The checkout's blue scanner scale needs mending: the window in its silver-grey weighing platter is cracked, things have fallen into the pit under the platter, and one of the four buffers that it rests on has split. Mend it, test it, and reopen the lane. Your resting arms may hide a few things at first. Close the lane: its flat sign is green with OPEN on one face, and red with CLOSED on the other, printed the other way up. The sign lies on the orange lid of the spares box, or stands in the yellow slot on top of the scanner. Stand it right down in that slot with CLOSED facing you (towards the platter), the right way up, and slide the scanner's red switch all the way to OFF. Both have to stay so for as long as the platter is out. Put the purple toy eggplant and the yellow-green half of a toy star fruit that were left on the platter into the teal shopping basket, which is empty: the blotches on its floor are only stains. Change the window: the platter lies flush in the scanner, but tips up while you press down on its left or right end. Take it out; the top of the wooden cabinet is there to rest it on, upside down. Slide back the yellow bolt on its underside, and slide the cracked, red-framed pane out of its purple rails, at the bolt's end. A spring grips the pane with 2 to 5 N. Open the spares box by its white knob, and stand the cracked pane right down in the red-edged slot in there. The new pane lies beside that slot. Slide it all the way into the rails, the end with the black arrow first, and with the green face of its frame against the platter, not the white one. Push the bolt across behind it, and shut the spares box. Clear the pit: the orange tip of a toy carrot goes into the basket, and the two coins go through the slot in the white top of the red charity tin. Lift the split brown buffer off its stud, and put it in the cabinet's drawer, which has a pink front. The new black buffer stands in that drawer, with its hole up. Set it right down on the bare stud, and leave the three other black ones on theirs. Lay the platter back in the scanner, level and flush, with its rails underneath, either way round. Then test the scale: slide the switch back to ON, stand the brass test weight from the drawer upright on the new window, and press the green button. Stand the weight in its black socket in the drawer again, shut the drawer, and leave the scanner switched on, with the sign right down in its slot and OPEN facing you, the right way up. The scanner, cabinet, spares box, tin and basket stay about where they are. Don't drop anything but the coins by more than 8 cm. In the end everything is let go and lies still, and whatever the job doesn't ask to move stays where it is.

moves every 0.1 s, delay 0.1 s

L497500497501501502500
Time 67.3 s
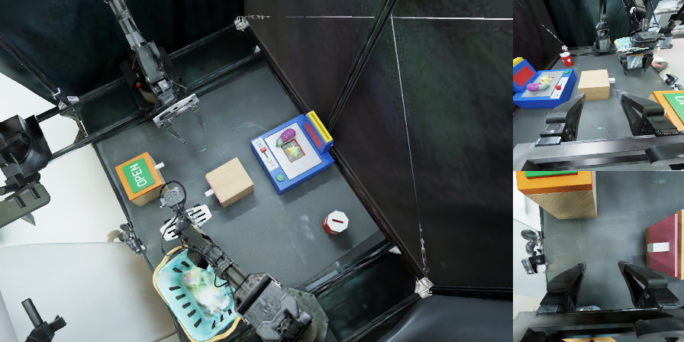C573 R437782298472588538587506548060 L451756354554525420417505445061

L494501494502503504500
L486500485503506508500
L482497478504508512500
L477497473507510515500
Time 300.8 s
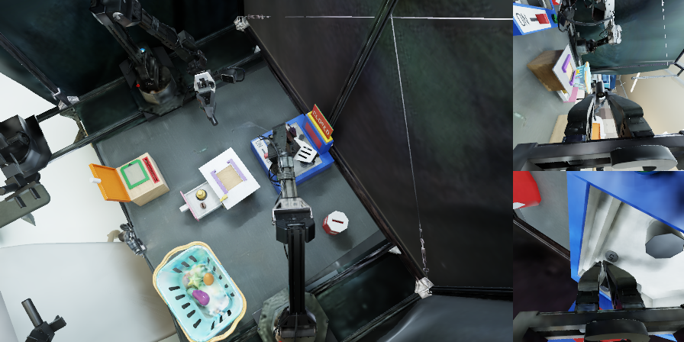C573 R547791347549585482435550557000 L464745367532500405499400499018

R502497498
R502497498
R502497498
R502499499
R501501499
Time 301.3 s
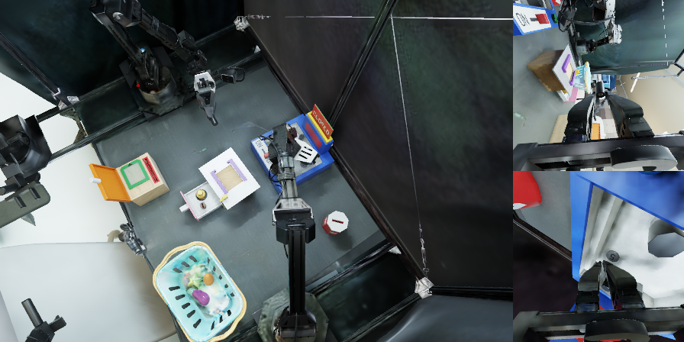C573 R547790346549585482435550558000 L464745367532500405499400499018

R500504499
R499506500
R499505500
R500506499
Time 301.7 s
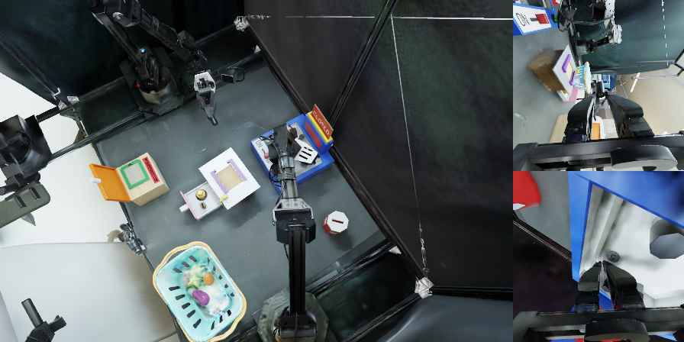C573 R547791346549585483435549558000 L464745367532500405499400499018

R499505499
R500504500
R499504500
R498504500
R495504499500499501500
R492504500501499502500
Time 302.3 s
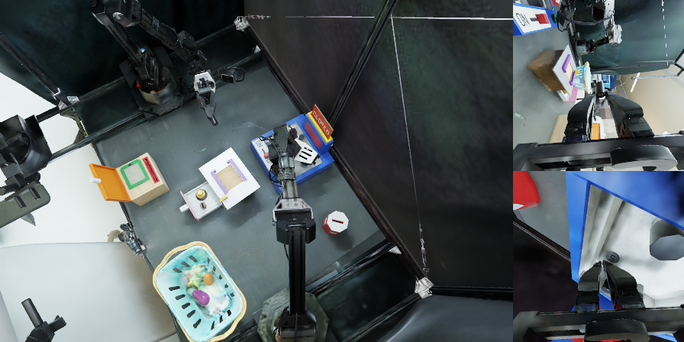C573 R547791346549585483435549558000 L464745367532500405499400499018

R490504500501499506500
R487501501502498509500
R487502500503498511500
R487501500503498511500
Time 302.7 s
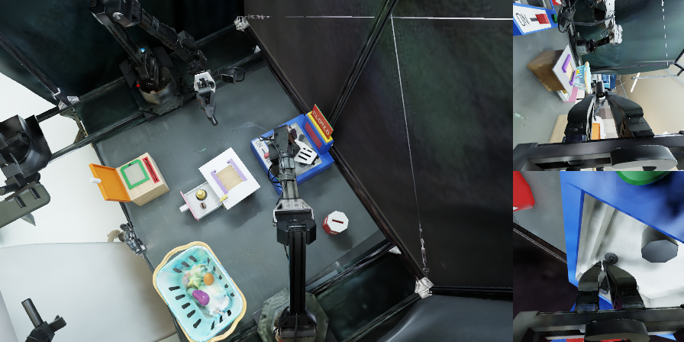C573 R545792346543589486431543559000 L464745367532500405499400499018

R488502499503498511500
R487501500503498511500
R487502499502498510500
R487502500502499509500
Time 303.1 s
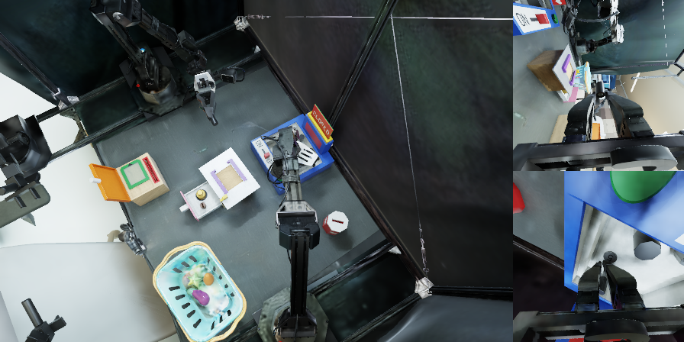C573 R542792347533594490426532559000 L464745367532500405499400499018

R489502499501499507500
R491501500501499506500
R494501499500499504500
R496501499
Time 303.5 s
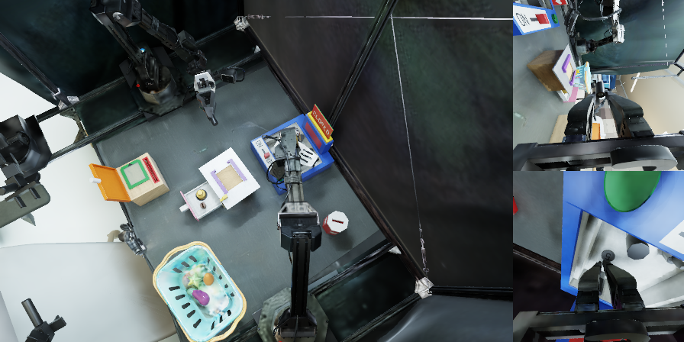C573 R540793347527596491424527559000 L464745367532500405499400499018

R497501500
R497501499
R497499499
R499498499
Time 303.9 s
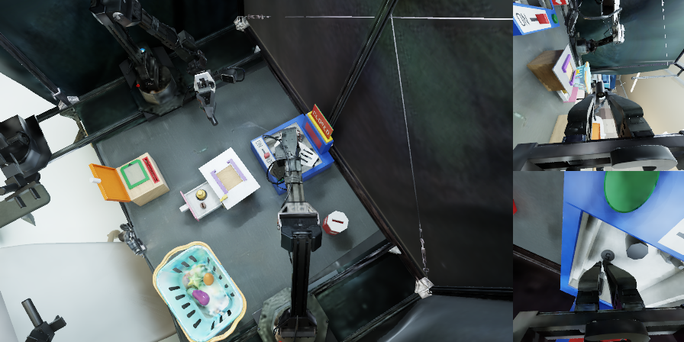C573 R540793347526596491424526559000 L464745367532500405499400499018

R501493499501501500500
R502489499
R500485500505506499500
R498485499508511499500
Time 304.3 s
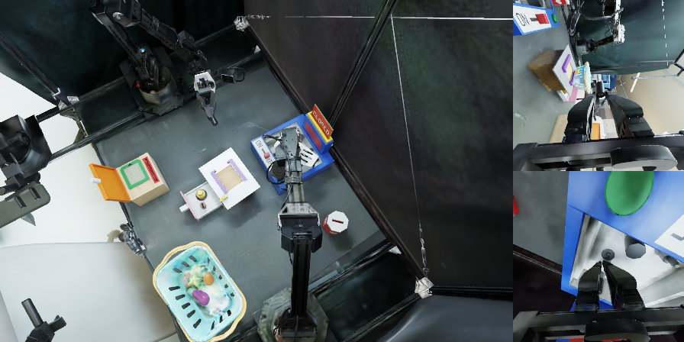C573 R539791346526596492425525561000 L464745367532500405499400499018

R494486500511514498500
R490488500511515498500
R487490500512515498500
R485490500512514498500
